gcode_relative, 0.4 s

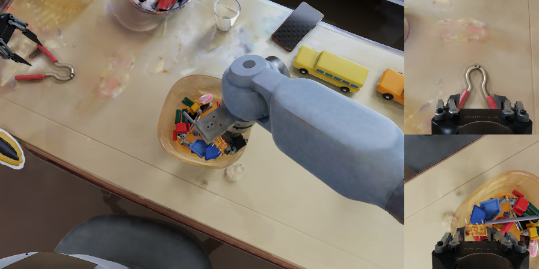R 397 -170 113, -8 6 -99, 64 77 0, 39. L 528 379 77, -3 -41 -91, -100 7 0, 63. Camera 205 -155 869, 26 4 -96, 24 -97 2

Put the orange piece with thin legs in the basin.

T1 G91 G1 X72.8 Y54.8 Z1.0 A0.2 B-0.1 C0.7 S24.2
T2 G91 G1 X-0.2 Y-0.3 Z-0.1 A0.0 B0.0 C0.0 S63.8
